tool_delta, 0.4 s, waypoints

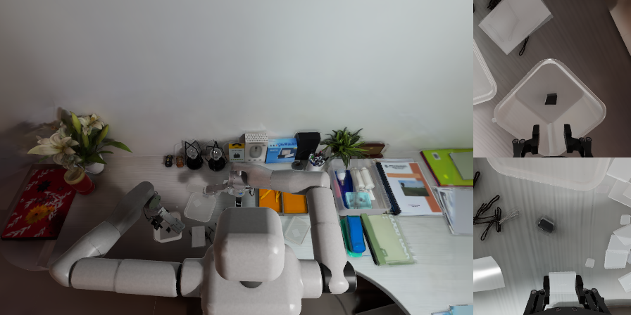R 7 1177 543, -1 100 1, 6 -1 100, 34. L -339 1139 436, 0 100 0, -55 0 -84, 34. Camera 1234, 0 82 57, 100 0 0

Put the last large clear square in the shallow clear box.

R500501482500500499487 L500501500500500500501
